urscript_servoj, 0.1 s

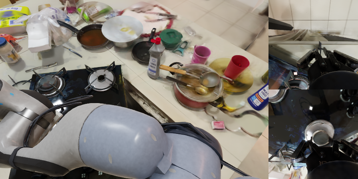R joints 52 58 18 -60 -18 124 7, 371 389 80, 6 11 -99, -89 46 0, 69. L joints 14 36 18 -106 -17 140 85, 553 652 37, 0 0 -100, 70 71 0, 30. Camera 148 2 748, 55 2 -84, 4 -100 0
servoj([0.9091, 1.0199, 0.3170, -1.0494, -0.3173, 2.1697, 0.1292]) # right
rq_move(56) # right
servoj([0.2381, 0.6330, 0.3065, -1.8483, -0.2912, 2.4391, 1.4890]) # left
rq_move(168) # left

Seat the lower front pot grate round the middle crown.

servoj([0.9151, 1.0264, 0.3094, -1.0394, -0.3185, 2.1695, 0.1280]) # right
rq_move(91) # right
